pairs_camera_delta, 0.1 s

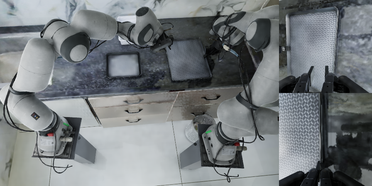R 465 -260 1366, -40 44 81, 91 9 40, 4. L 178 -282 1232, 47 34 81, -87 34 36, 26. Camera 1125, 1 -43 -90

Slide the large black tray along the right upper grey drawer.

R: rotation rx=+0.0 ry=-0.1 rz=+0.0 grip=-4 | L: position x=-15 y=+0 z=+25 rotation rx=+0.4 ry=-3.8 rz=+5.0 grip=+1
